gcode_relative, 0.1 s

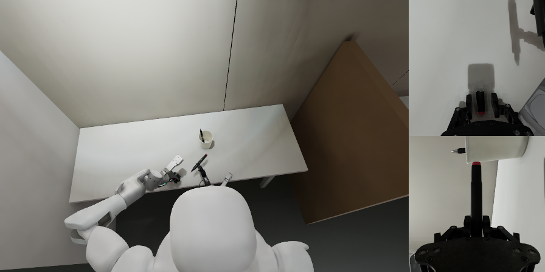R 486 28 92, 93 36 0, 0 0 -100, 15. L 458 162 34, 36 -35 -86, -69 -73 0, 30. Camera 47 24 1247, 48 -3 -88, -8 -100 0

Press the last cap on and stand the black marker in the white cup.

T1 G91 G1 X0.0 Y0.0 Z0.0 A0.0 B0.0 C0.0 S0.0
T2 G91 G1 X0.0 Y0.6 Z-6.4 A0.4 B0.0 C-0.1 S20.7
